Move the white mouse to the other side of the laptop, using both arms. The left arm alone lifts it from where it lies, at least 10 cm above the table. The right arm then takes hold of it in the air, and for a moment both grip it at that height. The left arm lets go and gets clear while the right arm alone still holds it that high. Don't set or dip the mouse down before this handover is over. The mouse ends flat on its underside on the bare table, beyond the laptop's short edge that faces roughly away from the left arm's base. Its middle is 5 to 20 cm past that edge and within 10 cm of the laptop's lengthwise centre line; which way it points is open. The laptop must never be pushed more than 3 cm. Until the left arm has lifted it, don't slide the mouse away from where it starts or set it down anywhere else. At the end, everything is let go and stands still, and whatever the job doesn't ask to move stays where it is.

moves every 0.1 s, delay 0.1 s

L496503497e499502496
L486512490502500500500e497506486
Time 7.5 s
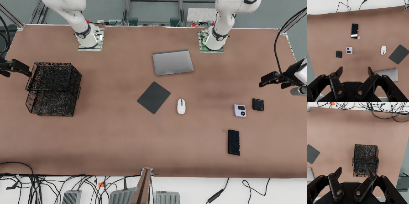C571 R353629327497600504400498499088e361563444 L624632315503600507400502509087e623566430

L469526480504501500500e492514470
L448543468506501500500e486524452
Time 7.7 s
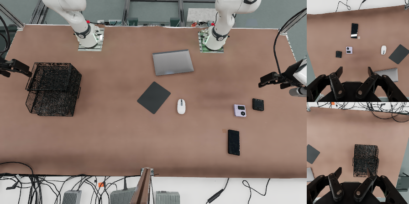C571 R353629327497600504400498499088e361563444 L623634315503600508400502510087e623567429

L427561457507500500500e479537435
L410578452509500500500e472552423
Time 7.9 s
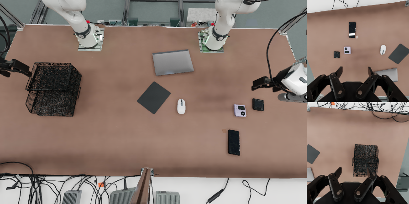C571 R353629327497600504400498499088e361563444 L614642312504599512401502511087e621570422

L399592454510500501500e465566418
L425569465507499501500e473554437
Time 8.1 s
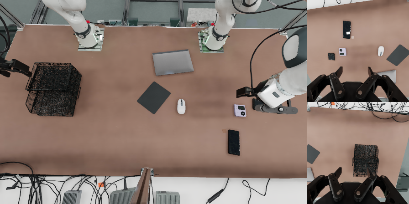C571 R353629327497600504400498499088e361563444 L599655307504598518401502512087e616577412

L423574472508499501500e470562441
L420578481508498502500e468570447
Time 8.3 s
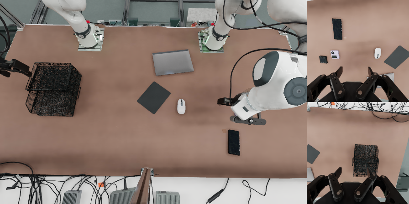C571 R353629327497600504400498499088e361563444 L590666304505598521401502513087e613583405

L410589491510498502500e463580450
L406599502511497501500e460589455
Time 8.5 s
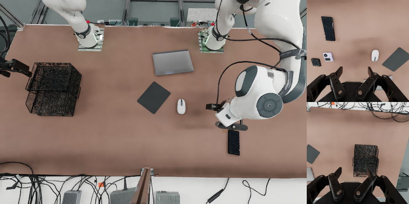C571 R353629327497600504400498499088e361563444 L576681302504596526401501513087e607594397

L411599511511497500500e460592463
L424589516510497500500e465586473
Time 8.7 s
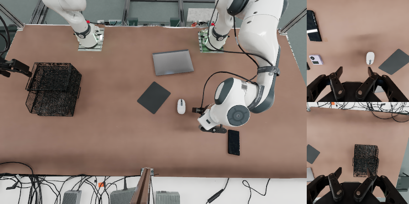C571 R353629327497600504400498499088e361563444 L566694304505595530401501512087e603602393

L443568515508497500500e473573482
L463540509506497501500e482553489
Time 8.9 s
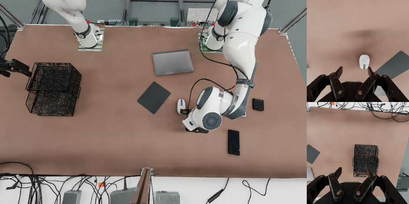C571 R353629327497600504400498499088e361563444 L552713309506593536401502512087e596616389

L480514501504497501500e491533494
L490496497502497502500
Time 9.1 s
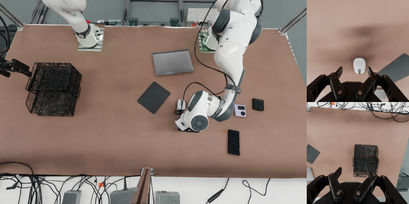C571 R353629327497600504400498499088e361563444 L549718310506592538401502512087e594621388

L495488495501497501500e500508498
L496488497500497501500
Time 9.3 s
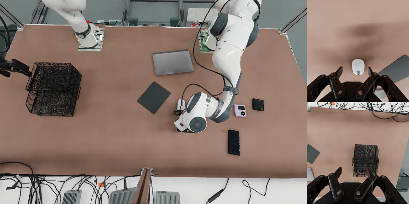C571 R353629327497600504400498499088e361563444 L548719310506592539401501512087e594624387

L496491499
L497493501
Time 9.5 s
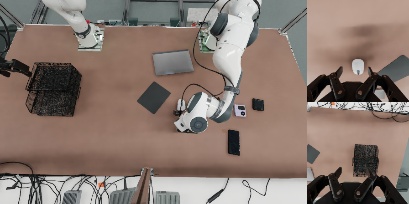C571 R353629327497600504400498499088e361563444 L548718309505592538401501511087e594624387

L497494501
L498496501
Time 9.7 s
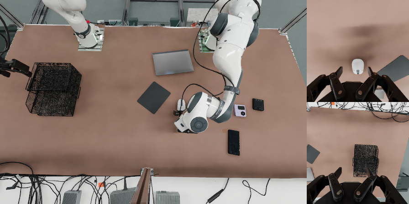C571 R353629327497600504400498499088e361563444 L548717309505592538401501510087e594624387

L498497501
hold
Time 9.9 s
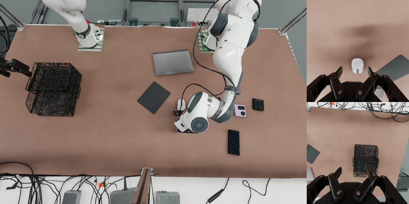C571 R353629327497600504400498499088e361563444 L547716309505592539400501510087e594624387

hold
hold
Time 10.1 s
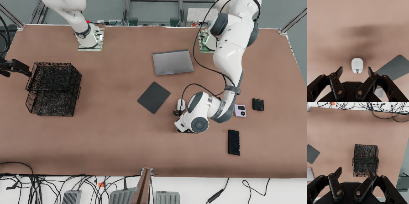C571 R353629327497600504400498499088e361563444 L547716309504592539400501509087e594624387

hold
hold
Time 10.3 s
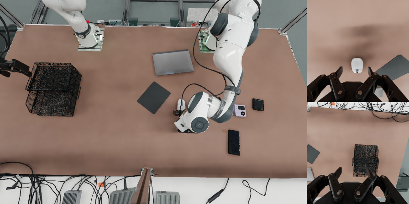C571 R353629327497600504400498499088e361563444 L547716309504592539400500509087e594624387

L499510505
L498519511
L498528515
L498534517500499500500
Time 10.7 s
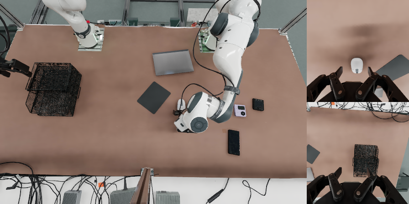C571 R353629327497600504400498499088e361563444 L547718310504592539400500509087e594624387

L500530516
L501525514
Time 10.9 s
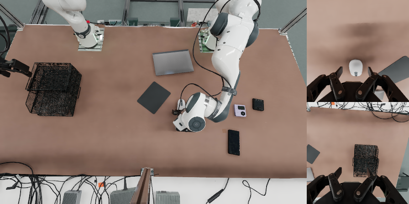C571 R353629327497600504400498499088e361563444 L546724312504592540400500509087e594624387

L502516510
L502510508
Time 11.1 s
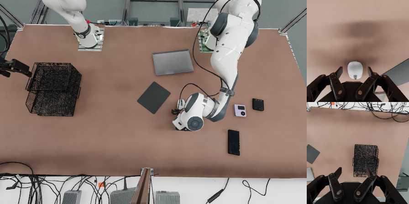C571 R353629327497600504400498499088e361563444 L546729315504591541400500508087e594624387

L502504505
L502500504
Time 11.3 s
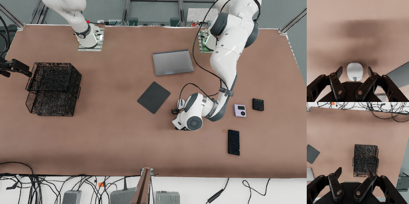C571 R353629327497600504400498499088e361563444 L546730315504591541400500508087e594624387

L502497503
L502497502
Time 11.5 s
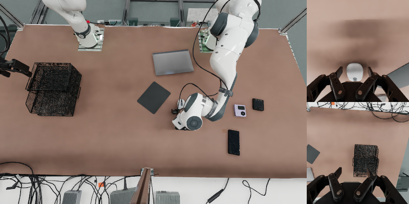C571 R353629327497600504400498499088e361563444 L546730315504591541400500508087e594624387

R514504504499498500500 L502497503
R528507508498495500500 L502497503
R528507508498495500500 L503497504
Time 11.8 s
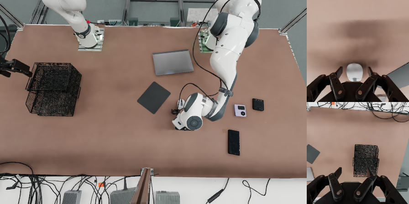C571 R355630328497600504400498497088e361563444 L545730314503592539400500508087e594623387

R535507512496494500500 L504499507500500499460
R537506516495494499500 L504503507501500499460
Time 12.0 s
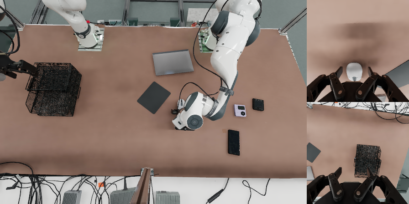C571 R359632328497600504400498494088e362563444 L545728314503592539400500508087e594621388

R542506519494493499500 L504505506501500499460
R534504518495495499500 L503506503501500500460
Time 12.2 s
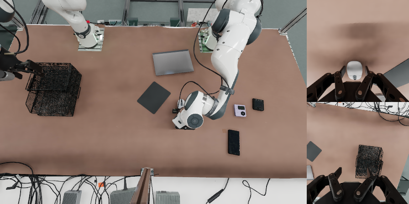C571 R365634329497600502401497489088e363562447 L546728316503592539400500508057e594620388

R536504519495495499500 L502505500500500500460
R538506519495495498500 L501505500500501500460
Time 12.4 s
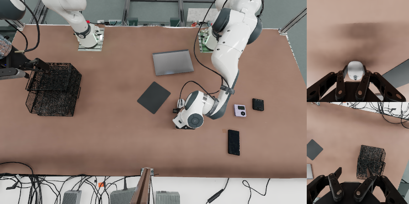C571 R370635331496600501401497485088e364562450 L546728316503592539400500508057e594619388

R543508519495494497500 L501505500500501500460
R536506517495496497500 L501505500
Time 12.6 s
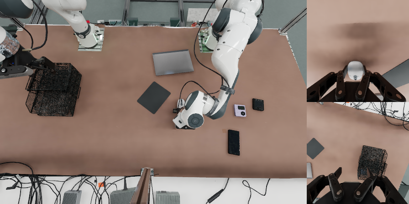C571 R376636332497600499402496482088e365562452 L546728316503592539400500508057e594619388

R538506518495496497500 L501498500
R539506518495496497500 L501491500
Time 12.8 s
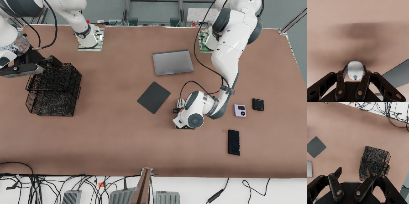C571 R380637333497600498402496479088e365561453 L546728316503592539400500508057e594619388

R544507519495494497500 L501484500
R536505517495496497500 L501483500
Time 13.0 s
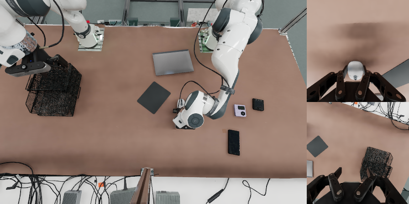C571 R387639335498600496403497475088e366561456 L546728316503592539400500508057e594619388

R537506517495496497500 L499472500500496500490
R538507517495495496500 L497462502500492500490
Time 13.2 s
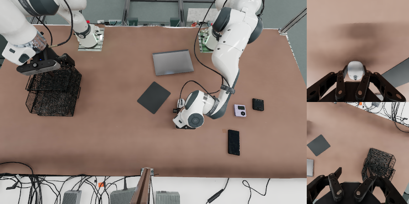C571 R392641336498600494404496472088e367561457 L546727316503592539400500507057e594618388

R543508518495494496500 L496454503501488499490
R535506517496496496500 L497459504501490499490
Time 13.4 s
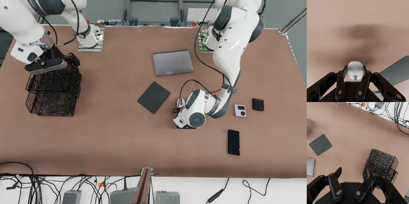C571 R397642338499600493405497469088e367561458 L545723316501592538400499503057e595616389

R536506517496495496500 L494461507501489499490
R537506517495495496500 L490464510501488500490
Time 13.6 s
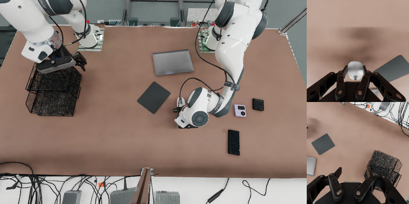C571 R404644340500600491406497465088e368561459 L544717316498592538400500496057e596612390

R542508517495494496500 L486465512501485500490
R534506516496495496500 L489471510501489500490
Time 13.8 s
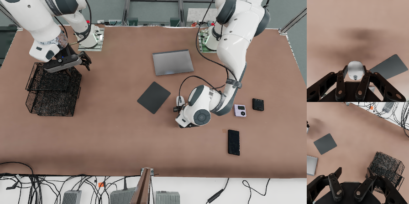C571 R410646341501599489408497461088e368561460 L542713317495592539401500489057e596609392

R535506517496495496500 L485473510500488500490
R536507516496494496500 L480474510500487500490
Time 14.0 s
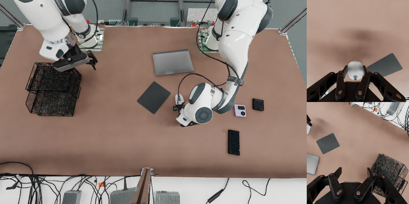C571 R414648342502599489409497458088e369561460 L541710319494592539401500484057e597606392

R541508517495493496500 L475474512500485500490
R533506515496495496500 L479478510499488500490
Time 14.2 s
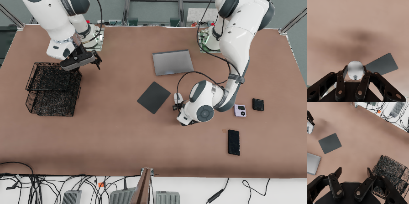C571 R421650344504599487411497454088e369561460 L538707321490592539403500475057e597603394

R535507515496494496500 L476479511499488500490
R536509514496494495500 L473479513499487500490
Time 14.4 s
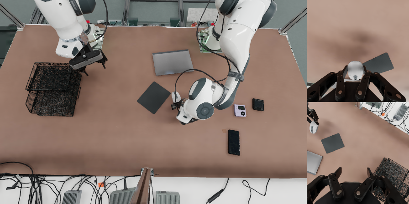C571 R426651346505599485413497451088e370561461 L536705322488592538405501469057e597601396

R542511514496493495500 L469479515499485500490
R534509512497494496500 L474481512499489500490
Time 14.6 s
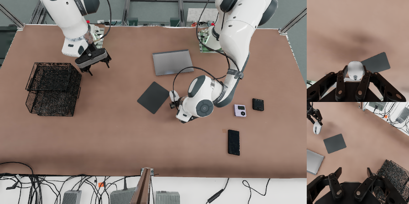C571 R431653347507598483415497448088e370561461 L532703324485592537408501462057e596599397

R536511511497493496500 L472482513499488500490
R539514509497493495500 L470482514499487500490
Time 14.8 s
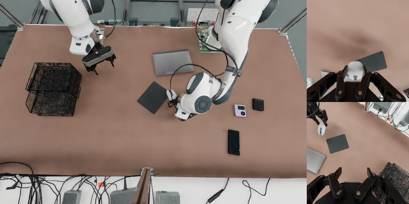C571 R435654349508598482416497445088e370561461 L529702326484592536409501458057e596597399

R544517509497491494500 L466482516499485501490
R536515508498493495500 L472484513499489501490
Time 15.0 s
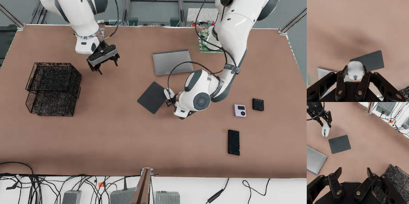C571 R440656350510598481419497442088e371561461 L526701327482592535413501451057e595595400

R537516507498492495500 L470484515499489501490
R539517506498491495500 L467484516499487501490
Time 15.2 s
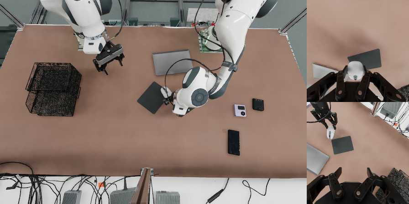C571 R446658352512597480421497439088e372561459 L522700330479592534416501445057e595593402

R544519507497489495500 L463484517499485501490
R536516506498491496500 L469485515499489501490
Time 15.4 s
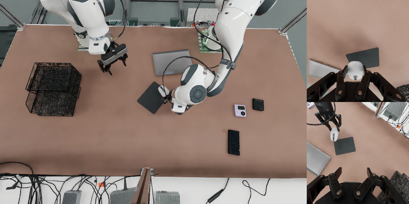C571 R451661353515597479423498436088e373561458 L518699332477592532420501440057e594592404

R535519505497490496500 L467485516499489500490
R535521503497488495500 L464485516499487501490
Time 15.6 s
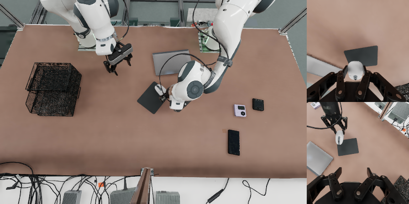C571 R458664355518596479427499432088e374562455 L513698335475592530425502434057e593590406

R538523503496487495500 L460486517499486501490
R532520502497489496500 L466487515499489501490
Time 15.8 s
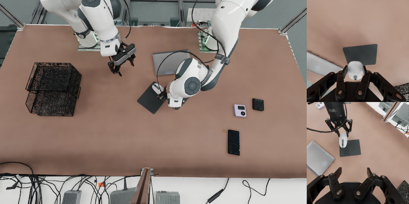C571 R463667355522595479431500428088e375563452 L508698337473592528431501428057e592589408

R528521501497489496500 L468487515499490501490
R523519498497490497500 L471487513499491501490
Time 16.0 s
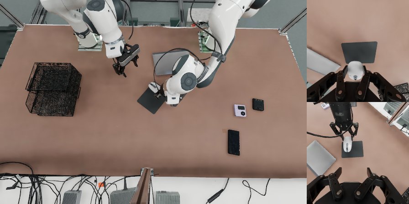C571 R466670356524595479434500425088e376563450 L505698339472592527434502425057e591588409

R520518497497490497500 L473488511499491501490
R518516497497491497500 L474488510499492501490
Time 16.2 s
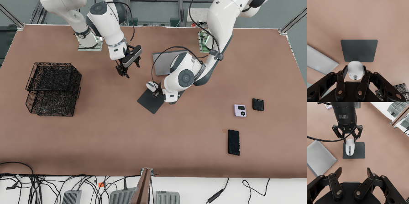C571 R470673356527594479438501422088e377564447 L501697342470592525439502421057e590587411

R516514497497492497500 L477488509499494502490
R514511497497493497500 L479488507499495502490
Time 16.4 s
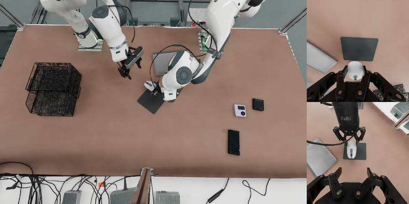C571 R472675356528594480440501420088e378565445 L499697343470592524442502419057e589587411

R513508498497494498500 L481488506499496502490
R512507499498495498500 L482487505499497501490
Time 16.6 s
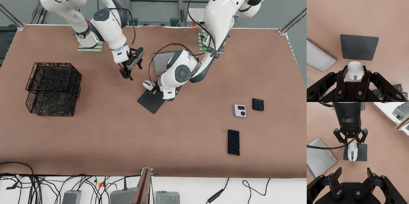C571 R473678355530593480443501418088e379565443 L497698344469592523444502417057e589587412

R510505499498495498500 L484487504
R509505498498495498500 L483487504499498502490
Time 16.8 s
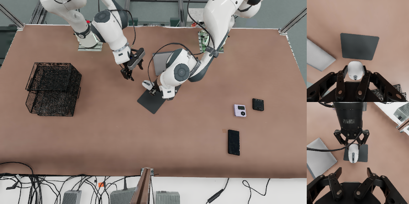C571 R474679356531593480444501417088e379566442 L496697345469592522446502416057e588587413

R508506497498495498500 L483488504499497502490
R507505497498496498500 L485488503
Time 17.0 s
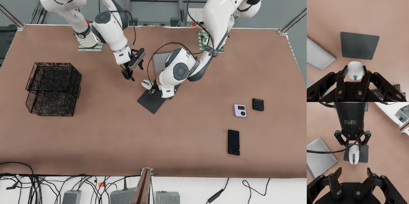C571 R475679355532593480445500416088e379566441 L495697345468592522447502415056e588586413

R506503498499497499500 L487488503
R505501498 L488488502
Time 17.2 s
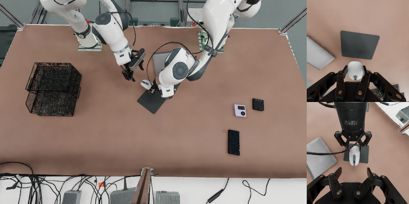C571 R475681355532593480447500415088e380566440 L494697346468592521448502414056e588586413

R505499498 L489488501
R505498498 L489488501
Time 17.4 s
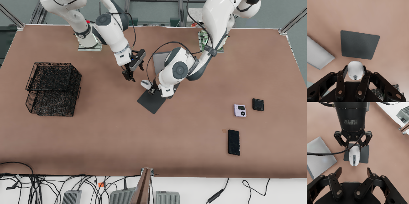C571 R475681355532593480447500415088e380566440 L494697346468592521448501414056e588586413

R505498498 L490489501
R505498498 L492492500
